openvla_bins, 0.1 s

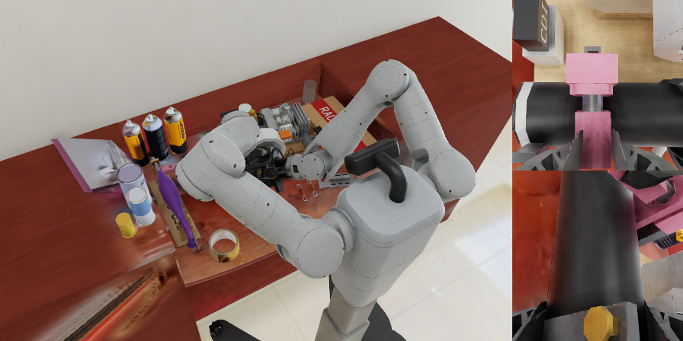R -14 8 1419, -77 10 63, -21 -97 -9, 48. L -67 1 1357, -9 40 91, 95 -23 19, 20. Camera 1178, 0 -65 -76

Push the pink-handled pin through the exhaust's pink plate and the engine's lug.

128 128 128 128 128 128 15 127 127 128 128 128 128 0
